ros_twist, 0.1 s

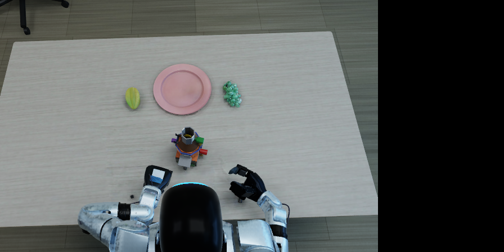R 188 -135 153, 28 63 72, 90 8 -42, 35, tips -52 61 120, -51 103 127, -62 41 42. L 183 101 66, -10 5 -99, 85 -51 -11, 11, tips 5 80 129, 4 95 127, 45 43 58. Camera -10 0 1082, 38 0 -92, -4 -100 -1

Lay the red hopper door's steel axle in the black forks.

right_twist: {linear: {x: -0.079, y: 0.131, z: -0.050}, angular: {x: -0.74, y: 0.06, z: -0.23}}
right_gripper: {position: 0.042}
right_thumb: {thumb_x: 0.000, thumb_y: 0.000, thumb_z: 0.000}
right_index: {index_x: 0.000, index_y: 0.000, index_z: 0.000}
right_middle: {middle_x: 0.000, middle_y: 0.000, middle_z: 0.000}
left_twist: {linear: {x: 0.008, y: -0.001, z: 0.166}, angular: {x: -0.99, y: 0.21, z: 0.03}}
left_gripper: {position: 0.000}
left_thumb: {thumb_x: 0.000, thumb_y: 0.000, thumb_z: 0.000}
left_index: {index_x: 0.000, index_y: 0.000, index_z: 0.000}
left_middle: {middle_x: 0.000, middle_y: 0.000, middle_z: 0.000}
